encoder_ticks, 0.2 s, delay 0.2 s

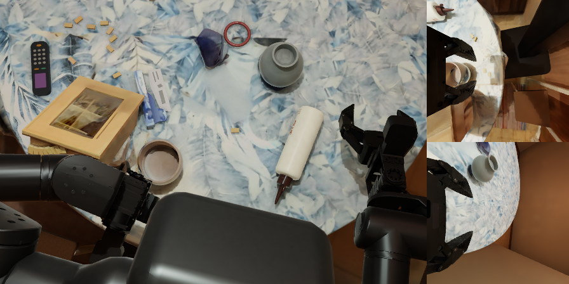R joints 11 -11 3 -98 -8 24 3, 480 -253 114, 83 9 -55, 12 -99 3, 95. L joints -18 61 -75 -126 -72 -24 -69, 127 175 89, 0 0 -100, 13 99 0, 60. Camera 119 17 1170, 17 5 -98, 27 -96 0
2178,1918,2079,935,1956,2318,2080,95,1842,2742,1191,614,1234,1779,1266,60

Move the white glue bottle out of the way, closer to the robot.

2231,1904,2229,864,1839,2324,1824,95,1842,2742,1191,614,1234,1779,1266,60
